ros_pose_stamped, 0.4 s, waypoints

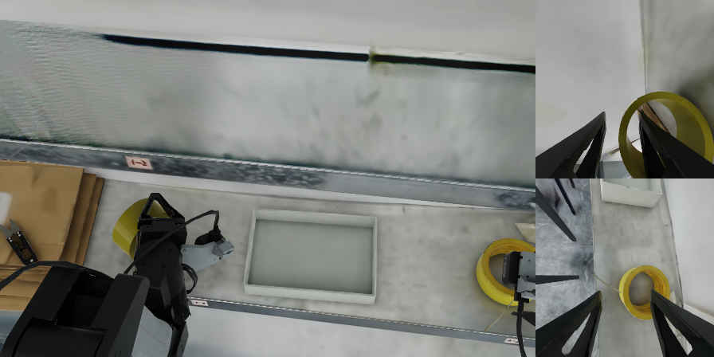R 335 -278 76, 27 49 -83, 96 -9 26, 63. L 419 267 82, 92 32 -22, -30 23 -93, 45. Camera -5 10 899, 52 9 -85, 10 -99 -5
right_pose: {position: {x: 0.3353, y: -0.2783, z: 0.0760}, orientation: {x: -0.685, y: -0.667, z: -0.280, w: 0.086}}
right_gripper: {position: 0.0635}
left_pose: {position: {x: 0.4186, y: 0.2668, z: 0.0823}, orientation: {x: -0.555, y: 0.547, z: -0.274, w: 0.563}}
left_gripper: {position: 0.0451}

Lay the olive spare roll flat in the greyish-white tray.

right_pose: {position: {x: 0.3353, y: -0.2783, z: 0.0758}, orientation: {x: -0.685, y: -0.667, z: -0.280, w: 0.086}}
right_gripper: {position: 0.0641}
left_pose: {position: {x: 0.4170, y: 0.2676, z: 0.0795}, orientation: {x: -0.564, y: 0.543, z: -0.271, w: 0.560}}
left_gripper: {position: 0.0455}
